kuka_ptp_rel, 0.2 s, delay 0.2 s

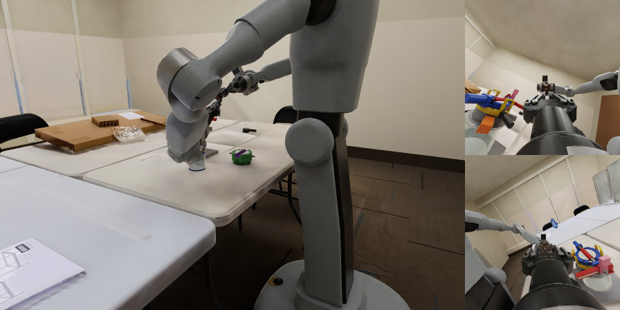R joints -11 34 -51 96 76 -8 -52, 395 -7 258, -5 99 -15, 90 -2 -43, 37. L joints 33 -39 52 -84 -96 -30 64, 386 5 237, 16 -91 38, -91 1 42, 11. Camera -246 975 371, 49 -82 -29, -86 -51 0

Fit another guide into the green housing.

R: PTP_REL {A1 0.10, A2 -1.08, A3 0.13, A4 -0.40, A5 0.00, A6 0.17, A7 -1.51}
R: GRIP(39.1)
L: GRIP(0.0)
